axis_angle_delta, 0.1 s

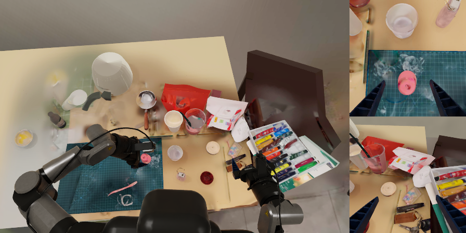R 345 -309 176, 80 23 -56, 27 -96 0, 101. L 362 120 80, 7 -49 -87, -99 -14 0, 75. Camera 66 -34 1246, 39 2 -92, 5 -100 0

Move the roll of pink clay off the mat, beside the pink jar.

left position: 0.1 0.1 -0.6; rotation: -0.30 -0.41 0.86 0.2; gripper: 7.4
